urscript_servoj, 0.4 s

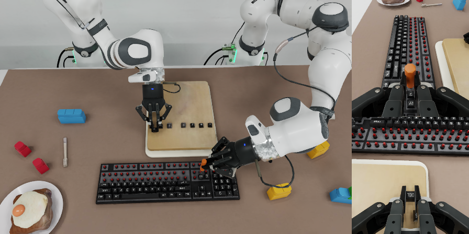R joints -19 19 57 -132 -104 142 120, 519 -70 59, 73 3 -69, 3 -100 0, 16. L joints 35 77 -81 -87 29 130 66, 699 92 123, 0 -80 -60, -100 0 0, 14. Camera 1059 -31 876, -58 4 -81, 4 100 2
servoj([-0.3293, 0.3320, 0.9917, -2.2985, -1.8152, 2.4794, 2.0964]) # right
rq_move(209) # right
servoj([0.6187, 1.3494, -1.4224, -1.5119, 0.5024, 2.2759, 1.1534]) # left
rq_move(216) # left

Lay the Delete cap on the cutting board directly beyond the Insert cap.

servoj([-0.3358, 0.3214, 0.9777, -2.3241, -1.8592, 2.4610, 2.1611]) # right
rq_move(238) # right
servoj([0.6175, 1.3494, -1.4224, -1.5093, 0.5024, 2.2759, 1.1534]) # left
rq_move(255) # left
